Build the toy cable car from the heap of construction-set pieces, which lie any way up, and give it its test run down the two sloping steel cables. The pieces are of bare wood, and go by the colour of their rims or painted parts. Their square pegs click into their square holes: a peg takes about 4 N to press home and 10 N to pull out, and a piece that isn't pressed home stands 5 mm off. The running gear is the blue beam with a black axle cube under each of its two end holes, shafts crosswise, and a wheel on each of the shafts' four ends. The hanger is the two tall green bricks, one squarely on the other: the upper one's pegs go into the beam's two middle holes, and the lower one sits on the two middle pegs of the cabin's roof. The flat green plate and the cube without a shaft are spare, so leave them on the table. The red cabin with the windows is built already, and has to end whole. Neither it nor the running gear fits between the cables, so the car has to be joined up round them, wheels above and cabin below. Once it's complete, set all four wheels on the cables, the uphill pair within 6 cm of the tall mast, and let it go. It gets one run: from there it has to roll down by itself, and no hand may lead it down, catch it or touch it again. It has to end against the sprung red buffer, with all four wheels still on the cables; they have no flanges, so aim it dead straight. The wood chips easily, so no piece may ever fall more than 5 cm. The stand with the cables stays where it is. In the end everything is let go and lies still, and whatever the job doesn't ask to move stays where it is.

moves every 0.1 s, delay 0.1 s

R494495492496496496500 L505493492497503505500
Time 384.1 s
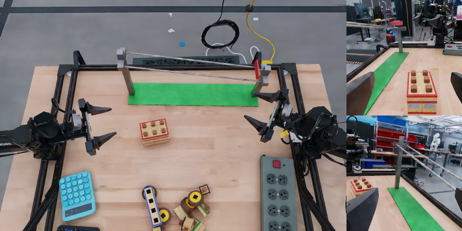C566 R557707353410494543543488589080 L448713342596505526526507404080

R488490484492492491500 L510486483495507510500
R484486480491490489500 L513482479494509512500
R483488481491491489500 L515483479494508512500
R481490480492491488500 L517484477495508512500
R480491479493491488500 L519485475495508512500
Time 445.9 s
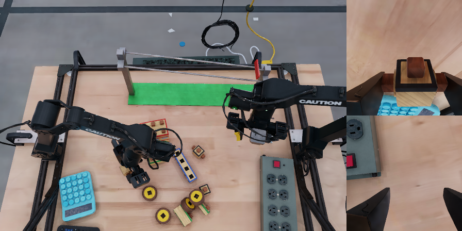C566 R560727330495597475403501522056 L454746308467592480549499413058

hold
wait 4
L500497505495501496490
L499496510489503492490
L498495512487504489490
L499494512487504488490
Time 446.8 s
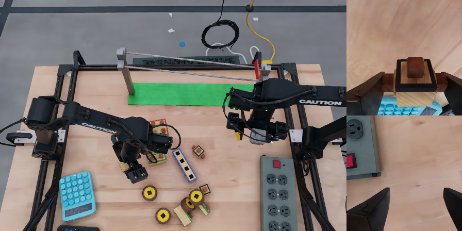C566 R560727330495597475403501522056 L453745311472592473547488412057

L498494511488504487490
L498494511489504486490
L498494511490505485490
L497494511491505485490
L497494510492504484490
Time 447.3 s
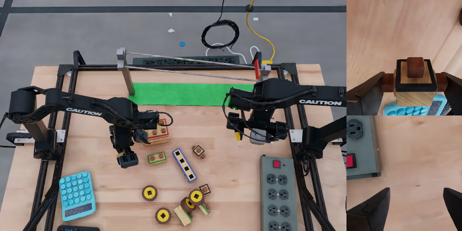C566 R560727330495597475403501522056 L452742317491589455535461415057

L497494510493504483490
L497494511494504482490
L497494511495505482490
L497495510497505481490
L497494510498504480490
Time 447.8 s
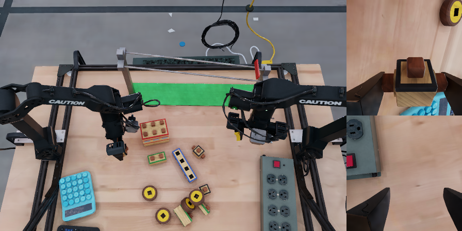C566 R560727330495597475403501522056 L451739322514583446515444419057

L495495509499504480490
L495494509499504481490
L495495509501504481490
L496495509502503480490
L495496508503503480490
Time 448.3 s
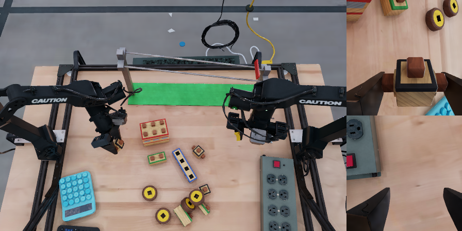C566 R560727330495597475403501522056 L448736326537573443491442419057

L495495508504503480490
L497498508506503480490
L499500509507503480490
L508508510508503480490
L516516511509503480490
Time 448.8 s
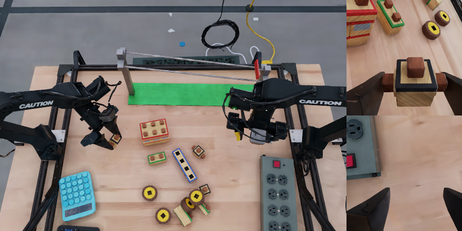C566 R560727330495597475403501522056 L448737331560560447466459415057

L521521510509503481490
L521523508509503482490
L517521504509504482490
L514518500509504482490
L509514496509504483490
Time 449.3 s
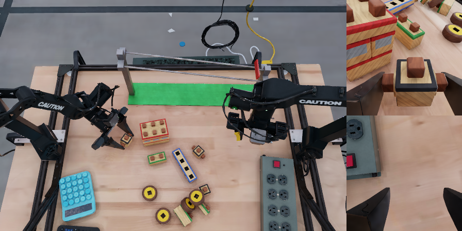C566 R560727330495597475403501522056 L457747334574547452453485413057

L505511495508504483490
L502513496505503490490
L500517498502501496490
L500514500
L500508500
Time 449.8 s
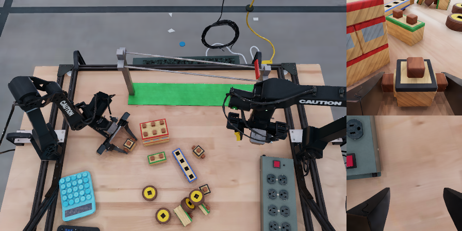C566 R560727330495597475403501522056 L458754333579538452448500414057

L500503500
hold
L500502500500500501514
L500501500500500501514
L500501500500500500512
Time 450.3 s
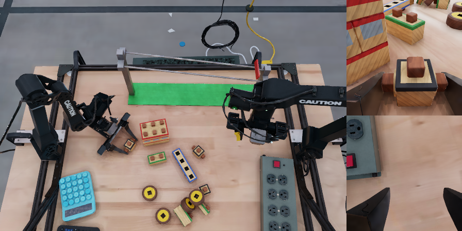C566 R560727330495597475403501522056 L458755333579538452448499414063

hold
hold
hold
hold
L493498506500500501500
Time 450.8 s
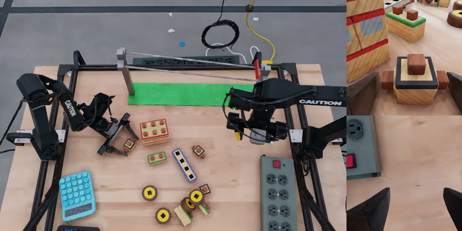C566 R560727330495597475403501522056 L458755333579538452448499414070

L486497510
L485497510501501501500
L484491510
L480487510500500499500
L486491507
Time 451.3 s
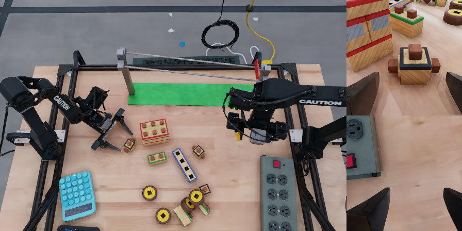C566 R560727330495597475403501522056 L451752337578539452448499415070

L496496503
hold
hold
hold
hold
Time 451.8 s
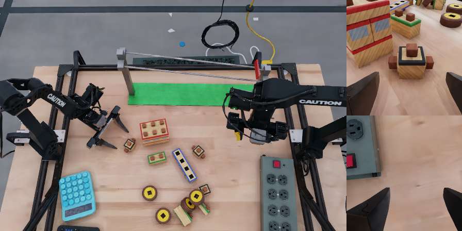C566 R560727330495597475403501522056 L449750338579538452448499415070

R486502494497503500500
R473503487495507501500
R466503483493509502500
R478502489495506501500
R479503488495505500505
R473504483494506500505
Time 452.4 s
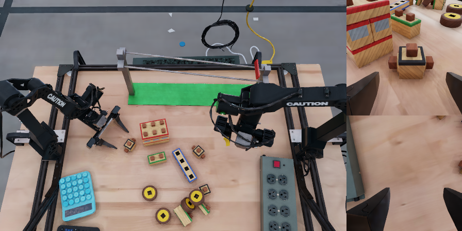C566 R549729325491595469405502532057 L449750338579538452448499415070

R469505479492508500500
R479503487495505500500
R481504485495505499500
R476505480494506499500
R471506475491507499500
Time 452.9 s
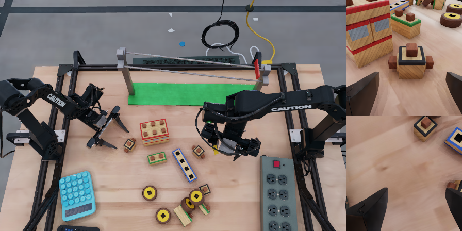C566 R535731315488591459410507543060 L449750338579538452448499415070

R481504484494504499500
R483504482494504498506
R480507477493505497506
R477508472492506497500
R483505481494504498500
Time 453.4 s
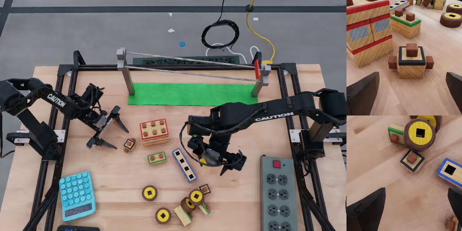C566 R526734305487586451414515549065 L449750338579538452448499415070

R487505484495504498500
R490505485495503498500
R490505485496502498500
R492503487497502498500
R494503489497502499500
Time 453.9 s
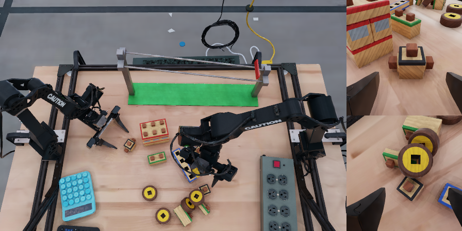C566 R520737298487583445417522552066 L449750338579538452448499415070

R495503492497502499500
R496502494
R496501495499501499500
R497501495
R497501495499500499500
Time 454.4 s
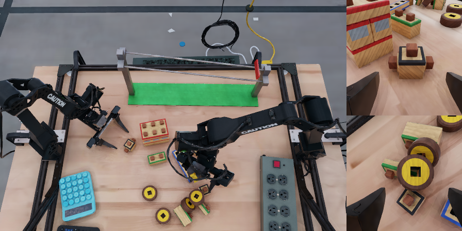C566 R518738294487581443419525553066 L449750338579538452448499415070

R497502496498501499500
R497502496
R498501498
hold
hold
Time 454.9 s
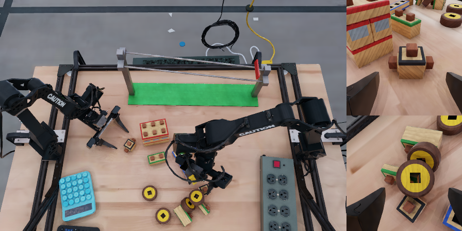C566 R517738293487580441420527554066 L449750338579538452448499415070

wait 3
R498509493
R497518486
R496523483
R497522485
R498513491
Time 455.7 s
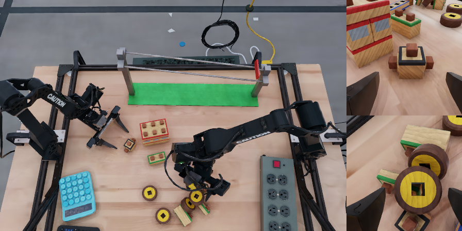C566 R516745287488580441420527553066 L449750338579538452448499415070

R500505497500500499460
R500499500499500500460
R500499500500500500460
R500500500500500500460
R500500500500500500460
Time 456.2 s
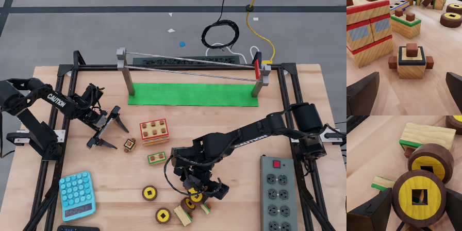C566 R515748286488580441420527553052 L449750338579538452448499415070

R499499500500500500460
R500490500
R500480500
R500474500
R500474500
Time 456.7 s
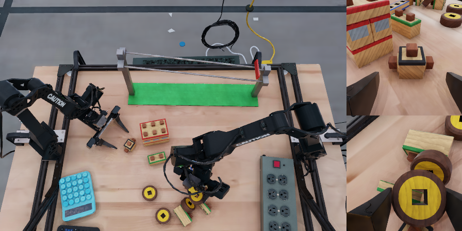C566 R515743286488580441420527553052 L449750338579538452448499415070

R501485501
R501495500
hold
hold
R500502515502504501490
R501503530505508502490
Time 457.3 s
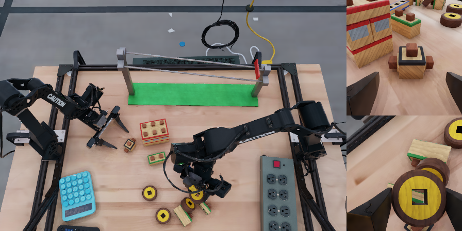C566 R515737286488580442420527554052 L449750338579538452448499415070

R501505540506511503490
R501502525504507502490
R505505524505508501490
R508507530507510502490
R509508531506511502490
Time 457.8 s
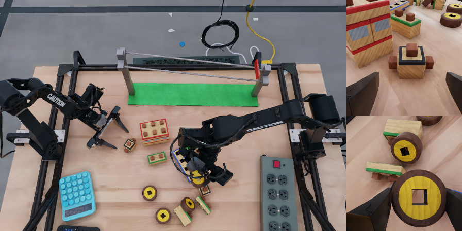C566 R517739301477584451428519567052 L449750338579538452448499415070

R514515520507513503490
R522522508508514504490
R516517503506510503490
R516515502504510503490
R521519502503513505490
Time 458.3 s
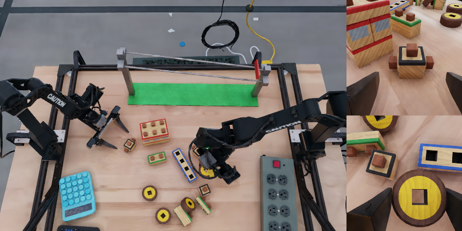C566 R524746308464587467442507581052 L449750338579538452448499415070

R518517502503511504490
R508516501501504502490
R501517500501501501490
R502515500
R501510500
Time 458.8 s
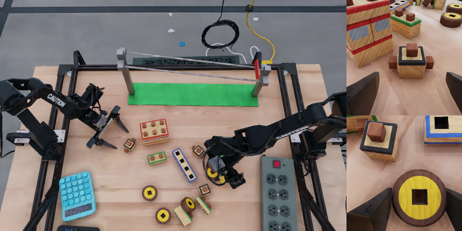C566 R530755308457587475451501587052 L449750338579538452448499415070

R500504501
R500502500
R501502501500500500514
R501502501500500500514
R502503501500500499512
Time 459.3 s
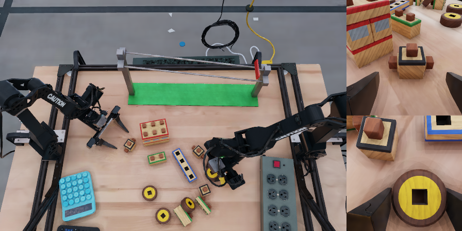C566 R530756308456586475452501587057 L449750338579538452448499415070

hold
hold
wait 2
R508485504
R516469508
R512477506
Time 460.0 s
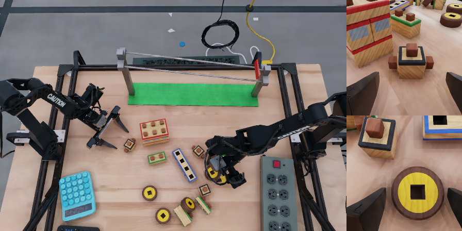C566 R532753310457587475452501588064 L449750338579538452448499415070

R504492502
hold
hold
hold
R490491491494504499500
R481484483488509497500
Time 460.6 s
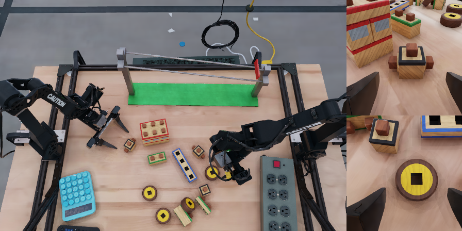C566 R533748310457587475452502588064 L449750338579538452448499415070

R476479477485511496500
R477480477485511496500
R479485475484511495505
R480490476485510495505
R488495485491506497500
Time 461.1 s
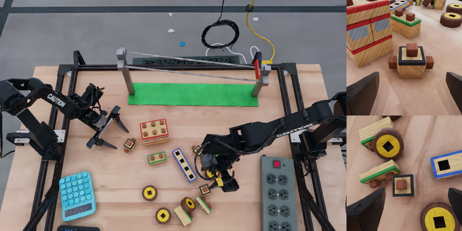C566 R522740299457582462470527592067 L449750338579538452448499415070

R489500487492505497500
R488503486491506496500
R487502485491506496500
R493502491495503497500
R494502493496502498500
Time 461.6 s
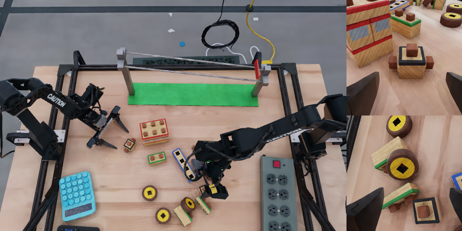C566 R517740292458578455482541589069 L449750338579538452448499415070

R494502492495503498500
R494502492495503497500
R496503493496502497500
R497502495497502498500
R497501496498502499500
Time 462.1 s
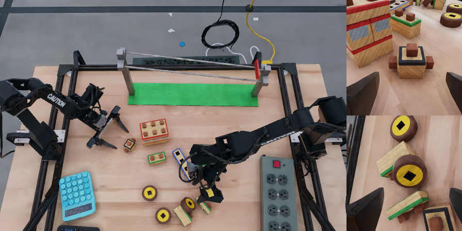C566 R514741289459577451487548587069 L449750338579538452448499415070

R496500496498502499500
R496501496498502499500
R497501495498501499500
R498501497
hold
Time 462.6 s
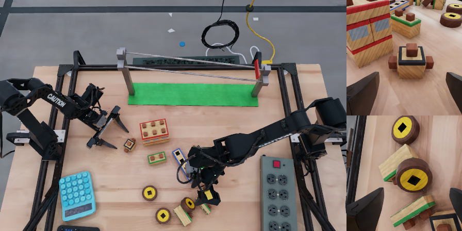C566 R513742287459576450491551585069 L449750338579538452448499415070

hold
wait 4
R495509494499501500500
R490516489
R488521486
R488520486
